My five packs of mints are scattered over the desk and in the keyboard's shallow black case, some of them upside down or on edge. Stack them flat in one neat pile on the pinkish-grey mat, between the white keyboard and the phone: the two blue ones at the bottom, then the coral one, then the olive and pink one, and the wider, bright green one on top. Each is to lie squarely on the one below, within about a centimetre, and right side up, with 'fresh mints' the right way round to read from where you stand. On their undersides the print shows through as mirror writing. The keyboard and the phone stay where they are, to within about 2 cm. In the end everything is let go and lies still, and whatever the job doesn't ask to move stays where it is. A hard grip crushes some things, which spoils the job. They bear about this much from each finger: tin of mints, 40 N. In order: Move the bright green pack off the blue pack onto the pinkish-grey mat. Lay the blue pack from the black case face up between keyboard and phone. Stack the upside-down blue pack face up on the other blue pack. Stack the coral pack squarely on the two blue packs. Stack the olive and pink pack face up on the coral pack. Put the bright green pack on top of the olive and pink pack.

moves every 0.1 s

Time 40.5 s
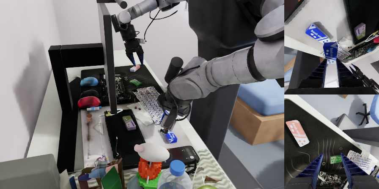C531 R495625544534594491571468437061e531531567 L524624417490585551408473527031e562527335

R488506525514489505500 L501503494493488495490
R488506526514489505500 L501503495494488495490
R488507525514489505500 L500504495495487495490
R490506520514489505500 L500505496495487494490
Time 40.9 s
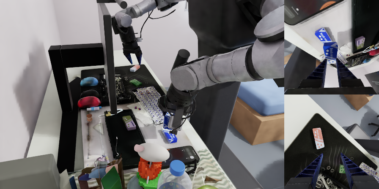C531 R491628556527595517582487444061e529531566 L525626414488591540402482510031e562527336

R493505514514489505500 L500505496496487494490
R495505510512490504500 L499504496496487495490
R496505509510491503500e500510497 L500505496496486494490
R496505510505495501500e501509498 L500505498498488494490
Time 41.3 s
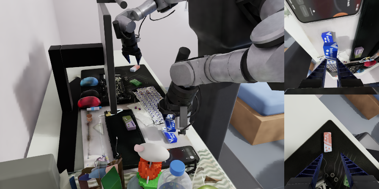C531 R488630561518592536589500455061e528533565 L525629412489594532401491491031e561530337

R497506509 L500505498498490496490
R496505510 L499504497498491496490e501509502
R497504505 L500502500499496498490
R498504503 L498502500500496498490
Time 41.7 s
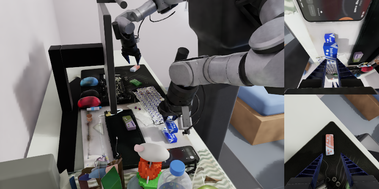C531 R488632565519591536589500455061e529534565 L525630411490595529402496481031e561533337

R498505503 L499503500499495498490
R498505503 L498503499499495498490
R499505503 L500502501500496498490
R498504503 L499502499499496498490
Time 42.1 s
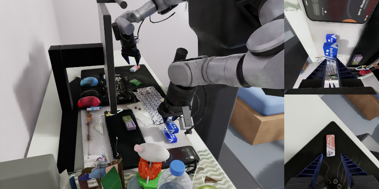C531 R487633566519591536589500455061e528535564 L525631411491596527403499474031e561534338

R499505504 L499503499499496498490
R499504503 L498502500499497499490
R499502501
hold
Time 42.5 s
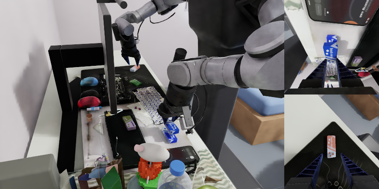C531 R487634567519591536589500454061e528536564 L525632411492596526404500471031e560535338

hold
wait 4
R501507501 L499507498501500499490
R502513503 L499513498
R503516504500501500485 L500517498
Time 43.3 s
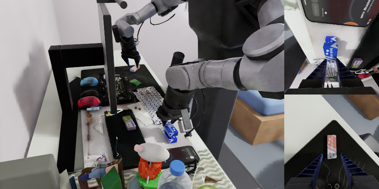C531 R486638567518592536589500455058e528538563 L524635411492596527404500471031e560536339

R503516505501501500485 L501517500
R503510503500500500460 L501510500500501500523
R502503501500500500460 L502503500500501500523
R501500501500501500466 L501501500500500500518
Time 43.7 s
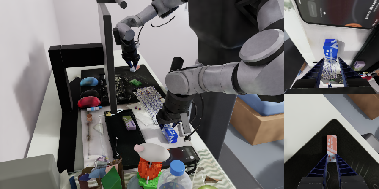C531 R487641568518591536589500455027e528540562 L524638410492596527404500472051e560538340

R501500501500501499474
R501500501500500499474
R501500499500500500474
hold
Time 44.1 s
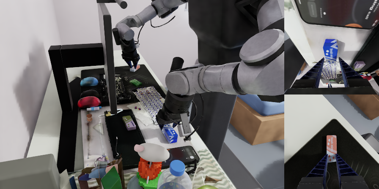C531 R487641568518591536589500454027e528539562 L524638410492596527404500472052e560538339

R500491499 L501491500
R500483499 L501483499
R501477488497493497490 L499485498502500499500
R504476477494486494490 L499492499504499498500
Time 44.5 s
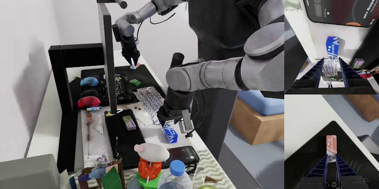C531 R488635565519592535592496461027e528536564 L525634411494595529404503471052e560535338

R502484484496491497490 L498497497
R501489484496491497490 L498497497502498499500
R505490478494486495490 L499495498503498498500
R505490473493483495490 L498495496503498499500
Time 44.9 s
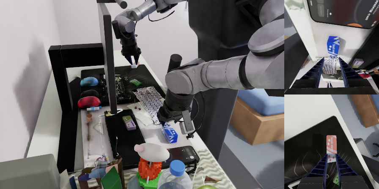C531 R489630556518593531597488479027e528533565 L525632410496594533405507469052e562534337

R507491474493483495490 L498495496504498499500e508497496
R507492473493483495490 L499495495504497498510
R507493474493483495490 L499495495504497498510
R507494475494485495490e499505498 L499495496504498498506
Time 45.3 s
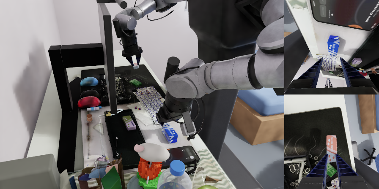C531 R492627546518595526598480505027e527532564 L525630409498592539406512467062e564532336

R506495479495488496490e499506497 L500497495503498498500
R504496482495490498490 L499497495502498499500
R503498491498494499490 L499498497
R503498492498495499490 L499499498501499500500
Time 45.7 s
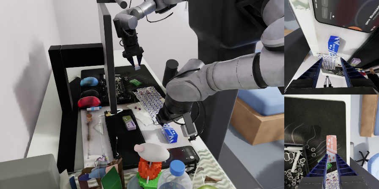C531 R493626540518596523596478519027e527534564 L526629408499591542407515466062e565531335

R503498491498494498490 L500498498
R503498490498495498490 L500498497501499499500
R502499492498496499490 L500498498
R503499494498496499490 L499499497
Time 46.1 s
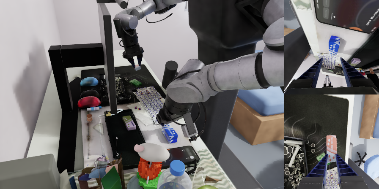C531 R493625537518596522594477526027e526534563 L526629408500590543408516465062e566530335

R503499493498496499490 L499499498501499500500
R502499493499497499490 L499499498
R502498493499497499490 L500499497
R502499496 L499499498500499500500
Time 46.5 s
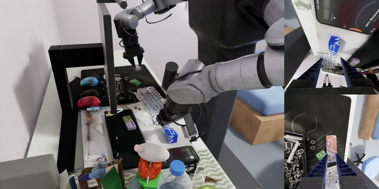C531 R494625534517596521592477530027e525535563 L526629407499590544408516464062e566530335

R502499498
hold
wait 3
R504498488497492498490 L501497498502499499500
R507497477494485497490 L502495497504498498500
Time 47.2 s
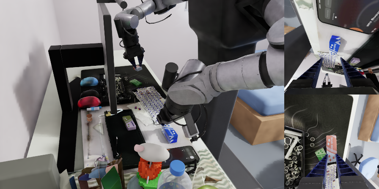C531 R495624531518596520589476539027e525535562 L526628407500589546409519464062e567529334

R508497471492482497490 L501496494504498497500
R508497473493482497490 L501496495504498497500
R507497472493483497490 L501496494503497498500
R508497472493483497490 L502496494504497498500
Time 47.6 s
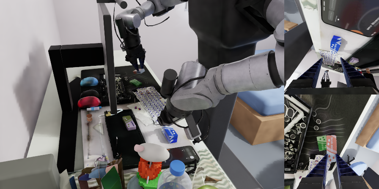C531 R498623519517598514575478563027e523537560 L527625406502586551411524462062e569528333

R508497472493482497490 L502496494504498498500
R508498472493482498490 L502497493503497498500
R507498472493483499490e490501491 L502496494504497498500
R508498472494482498490e489501490 L503496494504498498500
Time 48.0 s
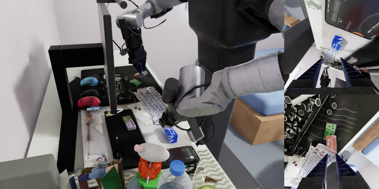C531 R501622508517598508555483582027e519539556 L527623404502582557413530460062e572528333

R507498472493482499490 L503496493503498497500
R508498472493482499490 L503495493504497497500
R508499472493482499490 L503495493504497498500
R508499471493482499490 L504496492503497498500
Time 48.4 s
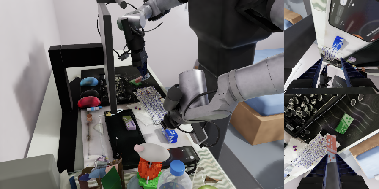C531 R504621496517598503531492595027e516542551 L528621401502579562416535459062e575527332

R508499473494483500490 L505495493504498498500
R507498473494482501490 L505494493504498498500
R507499472493482501490e490501486 L506494492504497498500
R507499472493482500490e490501486 L507494492504497499500
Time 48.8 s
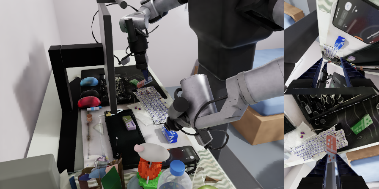C531 R506621484516599498505502600027e512544546 L530618399502575567418540458062e578526331

R508499472493482500490 L507496492503496499500
R508499472493483501490 L506496494503496499500
R507500472493483502490 L504497496503497500500
R508500471493482502490 L504498497503497501500
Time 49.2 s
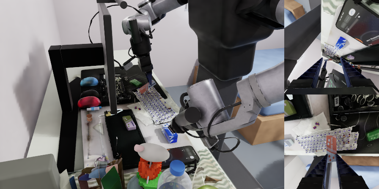C531 R509621473516598492479511597027e509547539 L532617397499571570421542456062e582524331

R508500472494482502490 L504498497501497503500
R507500472493482502490 L504499497499497504500
R507500472493483502490 L504498499499499504500
R507501472494483503490 L504498500498500504500
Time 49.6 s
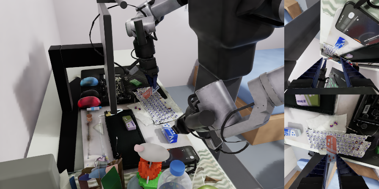C531 R512621461515598487453519586027e506549532 L534616395492572569420537452062e585521330

R507501471493483503490 L503498500498500505500
R507500472493483503490 L504498500498501505500
R506501473494483504490 L504499500498501504500
R507501472494483504490 L503498501497501504500
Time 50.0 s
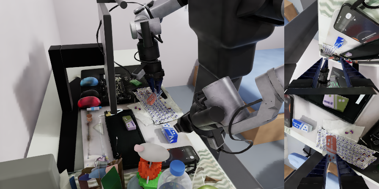C531 R515621450514597482432523569027e504551523 L534616394487573567418530452062e588518330

R507501472494483504490 L503498501497501505500
R507502472493483504490 L503499501498501505500
R507502472493483504490 L503499500498501504500
R507502473494483504490 L503499500497501504500
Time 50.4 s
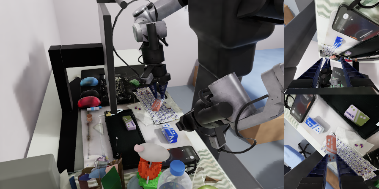C531 R518621438514596476415524547027e503552515 L535616394483575564415522451062e589515330

R507502472494483505490 L502499500497501504500
R507503472494483505490 L503499501498501504500
R507503473494483505490 L504498500499501503500
R506503473494484506490 L506498500
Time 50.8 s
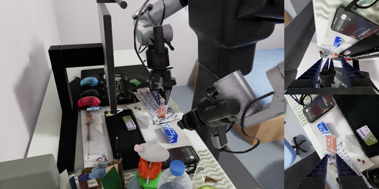C531 R521622427513595471404520521027e503553507 L536615394480576562414517452062e591513330

R506503476493484506490 L505498499
R506503479493483506490e504505489 L505498499
R503504486494484506490e504504494 L506498499
R504503489494484506490 L506498499
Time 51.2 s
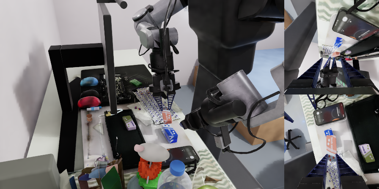C531 R523623419512593466401511495027e504554503 L538614393480576562414517452062e592511331

R502503491494484506490 L505498499
R503502490494484507490 L505498499
R502503489496488506490 L505498498
R504503489497492503490 L504498498
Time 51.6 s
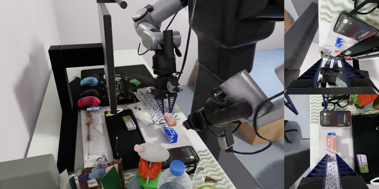C531 R524624415512592462403502474027e504553501 L540614392480576562414517451062e592509331

R502503490498495502490 L503498499
R500504493 L503498500
R501504494 L503498501
R500504495 L502499501
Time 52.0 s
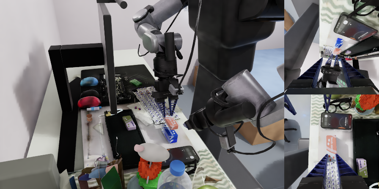C531 R525626412512592462404501471027e504554499 L541613391480576562414517451062e593508331

R501504495 L502499500
R501504495 L502499500
R501504495 L502499499
R500503496
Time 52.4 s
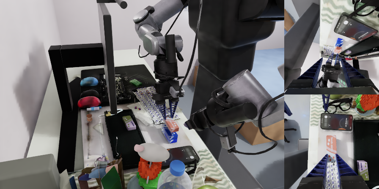C531 R525627410512592462404500471027e505554497 L541613391480576562414517452062e593508331

R500502498
hold
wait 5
R499506501499501500490
R498511502498501500490
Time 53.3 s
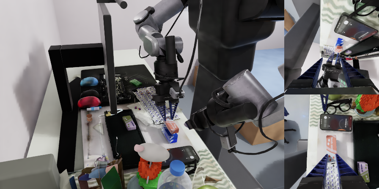C531 R525629410512591460404500472027e505555497 L541613391480576562414517452062e593508331

R499515504
R499515502
R500509501501501500524
R500502501500500500524
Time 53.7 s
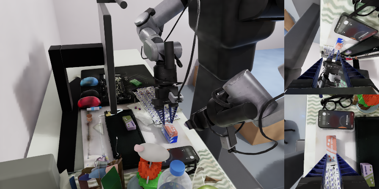C531 R525633410511591460404500472039e507557499 L541613391480576562414517452062e593508331

R500500501500500500519
hold
hold
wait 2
R499492502
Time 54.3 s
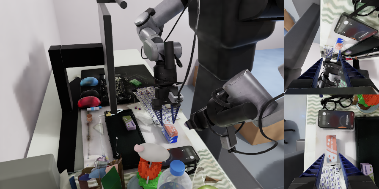C531 R525633411511591460404500472049e506557499 L541613391480576562414517452062e593508331

R499484504
R489479505498508500540
R481479507497516501540
R477486509497518502530
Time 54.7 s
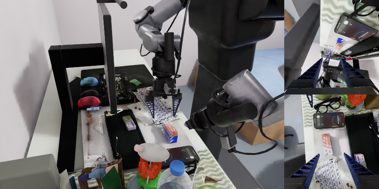C531 R519625413504590456401498488087e505556504 L541613391480576562414517452062e593508331

R478492508496518502511
R475498509496518501500
R475499509497518501500
R473501508497519501500
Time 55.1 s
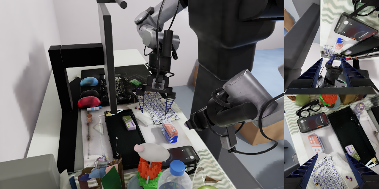C531 R509624417489587453401496515093e507558511 L541613391480576562414517452062e593508331

R474502508496518501500
R474504509497518502500e513513512
R475505508497519502500e514514508
R480505506496519501500
